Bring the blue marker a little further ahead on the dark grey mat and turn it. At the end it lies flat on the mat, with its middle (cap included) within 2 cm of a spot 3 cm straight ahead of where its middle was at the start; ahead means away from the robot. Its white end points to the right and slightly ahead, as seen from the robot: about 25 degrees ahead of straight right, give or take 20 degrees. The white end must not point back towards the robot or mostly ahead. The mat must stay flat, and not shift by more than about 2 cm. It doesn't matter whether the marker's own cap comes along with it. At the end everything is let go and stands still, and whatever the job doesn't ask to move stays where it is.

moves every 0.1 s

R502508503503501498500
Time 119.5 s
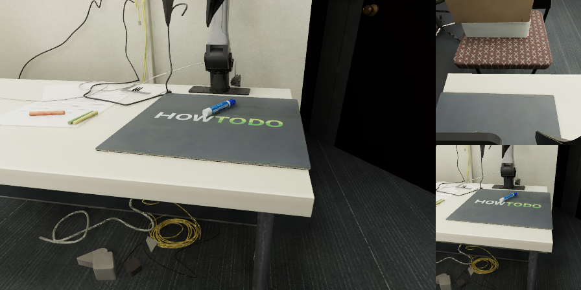C527 R485510389486568428402499518074

R507529511511505492500
R514557526523511484500
R522586546537519477500
R529607568550525473500
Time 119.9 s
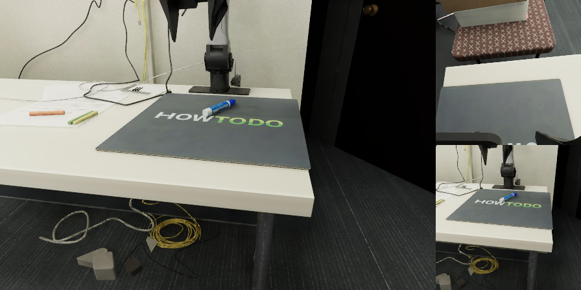C527 R488522394488579440405508529074

R525584560542520479500
R527570569542523481500
R527554569540525485500
R527550571541526487500
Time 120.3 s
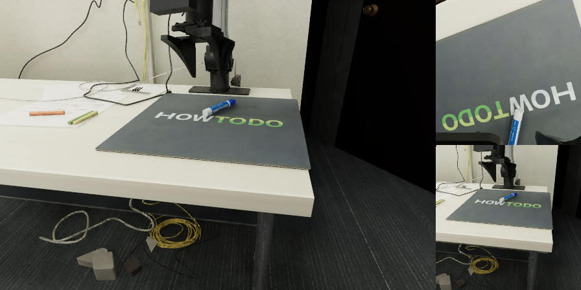C527 R495542411495597475416509553074

R523540563536521490500
R515523544524514494500
R509511526514508496500
R506507516509504497500
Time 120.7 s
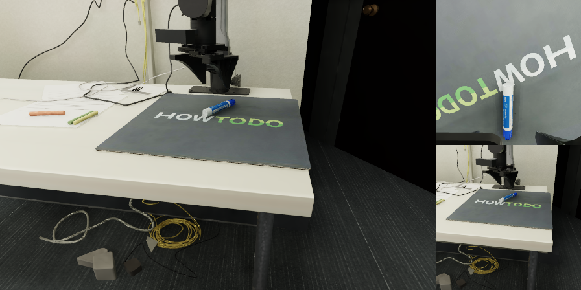C527 R499547421499600495424502565074

R505507514508502498500
R505507514507501498500
R505507513507501498500
R504507512507501498500
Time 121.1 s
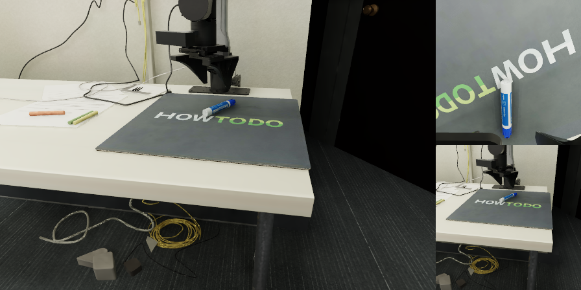C527 R499548422500600498425501566074

R503505509505500498500
R502503504
hold
hold
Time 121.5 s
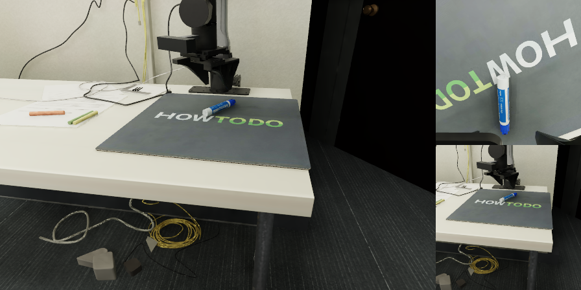C527 R500549424501600502425500566074

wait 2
R501508499499499501475
R502516498499499501475
R503523497499498501487
R501524494498499501509
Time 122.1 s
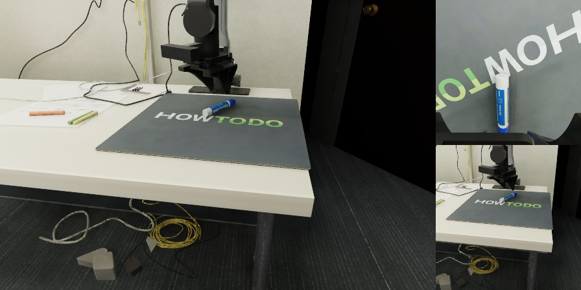C527 R501554426502600505424498565051

R500522490497500501500
R499516489496500501500
R499513489496500501500
R498511490496500501500
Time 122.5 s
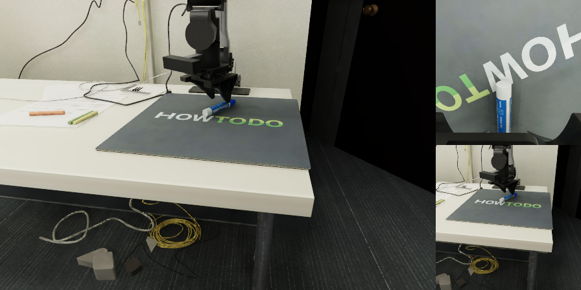C527 R502559426502600504423499564049

R498511492497500501500
R499511493
R499508494
R499507494
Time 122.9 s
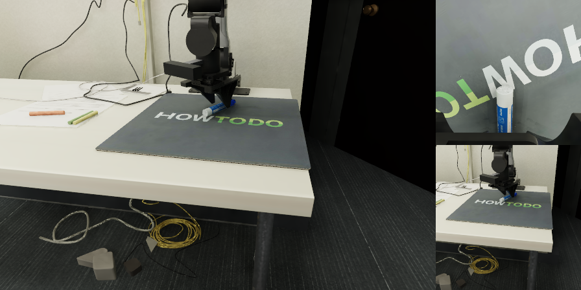C527 R502562425502600504423499564049

R498507494
R498506495
R498504495
R498502495
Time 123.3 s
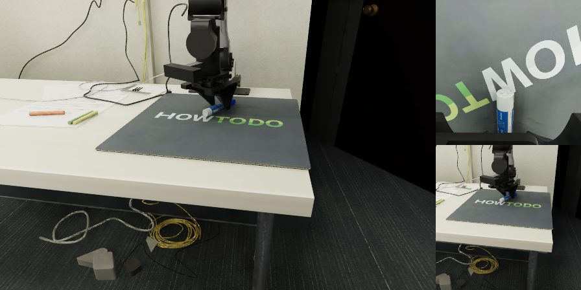C527 R502563425501600503423499564049

R498501495
R498501496
R498501496
R498501496
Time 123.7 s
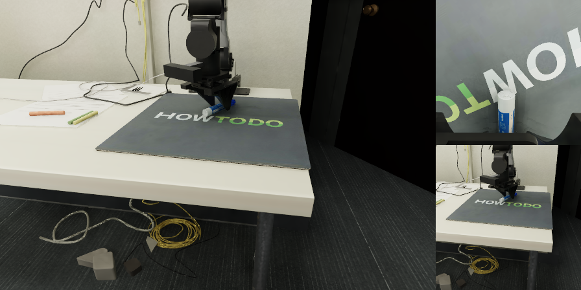C527 R502563425501600503423499564049

R499501498
hold
hold
hold
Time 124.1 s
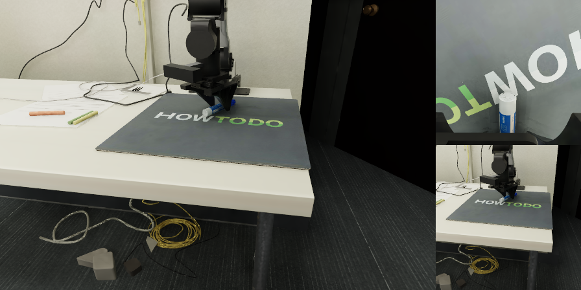C527 R501564424501600502423500564049

hold
R499500500500501500460
R500500500500501500460
R500500500500500500472
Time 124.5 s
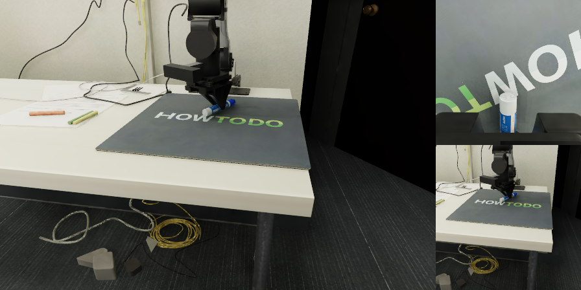C527 R502564424501600502423500564016

R500500500500500500493
R500500500500500500494
R500500500500500500494
hold
R500496500
R500491500500501500490
R499486497500508500490
R499481494500515500490
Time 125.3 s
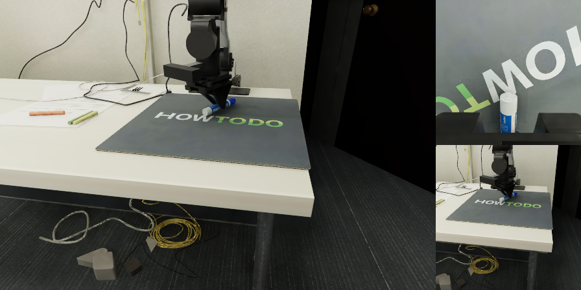C527 R502563425501600503424499565015

R499481488498521500490
R498483485498526500490
R499488486498528500490
R499490486498529501490
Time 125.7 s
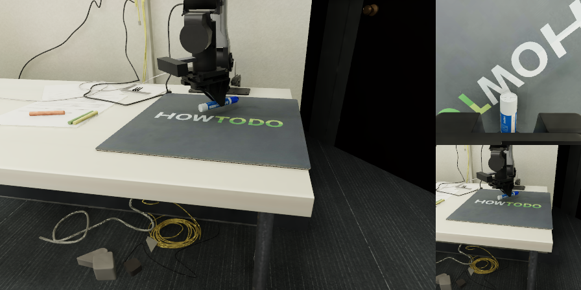C527 R501561421501600503443498582015

R499495486498528501490
R498498486498526501490
R498499486498522500490
R498502488498517500490
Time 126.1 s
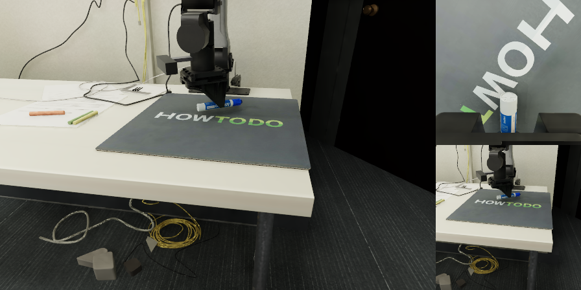C527 R502561419501600502464498593015

R498504490499513500490
R498506492499511500490
R498505494499507500490
R499505496499505500490
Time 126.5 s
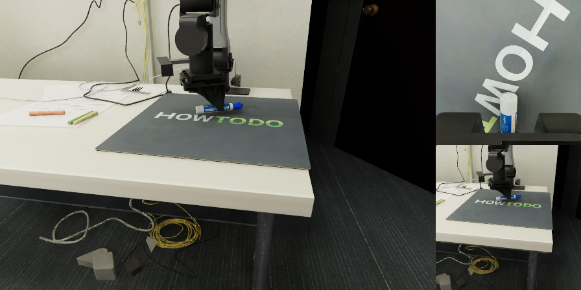C527 R501562417501600501472499596015

R499505498
R499504499
R499503500
R499501499
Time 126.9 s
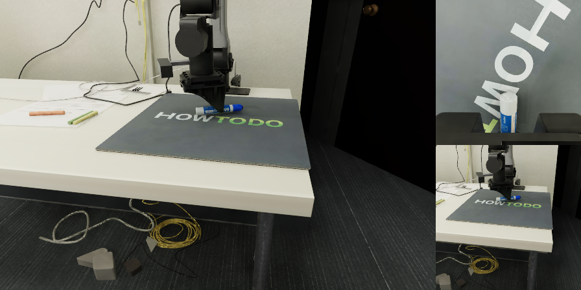C527 R501563417501600501474499597015

R499501499
hold
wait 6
R499501500
R499502500
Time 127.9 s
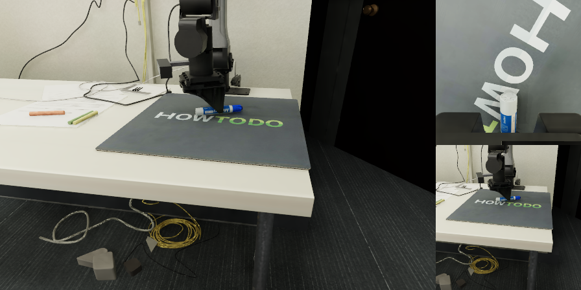C527 R501563417501600501475499597015

R500502500500500500521
R500502500500499500521
R501501501500499500519
hold
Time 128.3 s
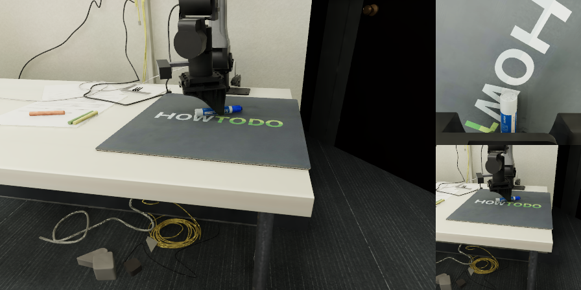C527 R501564416501600501475499597036

hold
hold
hold
R501491500500499500514
R500482500500500500514
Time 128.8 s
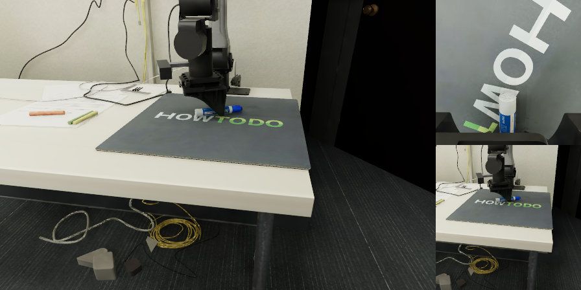C527 R501564417501600502475499597048

R500463500500500500507
R500445497
R500440496
R500444501
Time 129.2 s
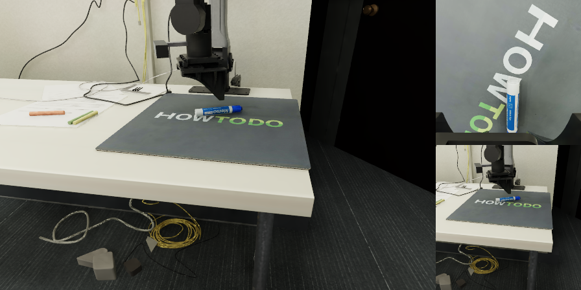C527 R500551414501600499475501597050

R502465508
R502481511504500500500
R502490509503500500500
R501491505
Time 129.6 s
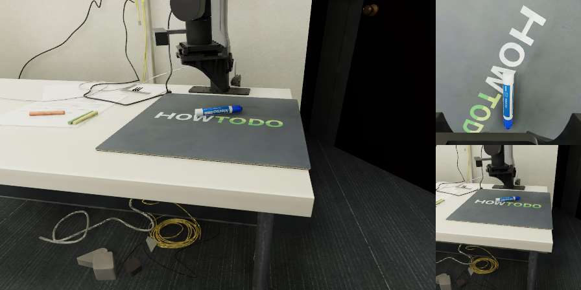C527 R501546416501600502475498597050

R500491501
R500491500
R500492498
R500493498
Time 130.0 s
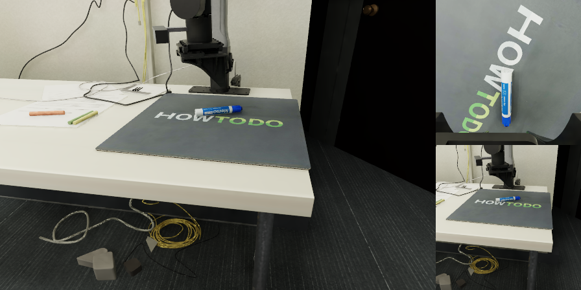C527 R501545417501600503475498597050

R500495498
R500498499
hold
hold
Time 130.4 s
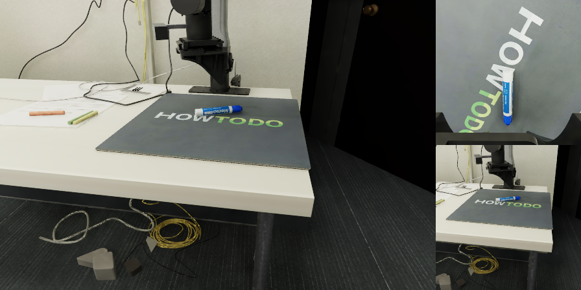C527 R501544416501600501475499597050

hold
hold
hold
hold
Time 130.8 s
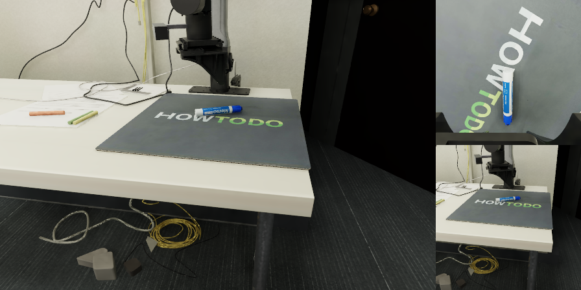C527 R501544416501600501475499597050

hold
hold
hold
hold
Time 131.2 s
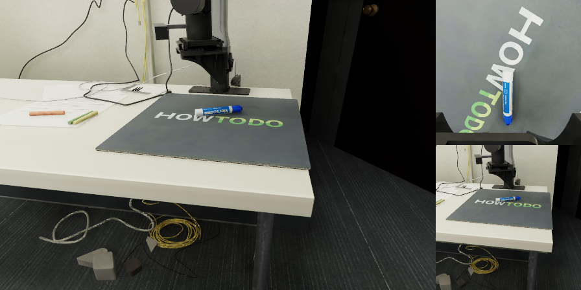C527 R501544416501600501475499597050

hold
hold
hold
hold
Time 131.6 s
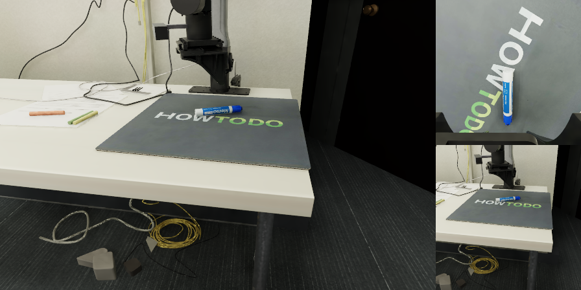C527 R501544416501600501475499597050

done
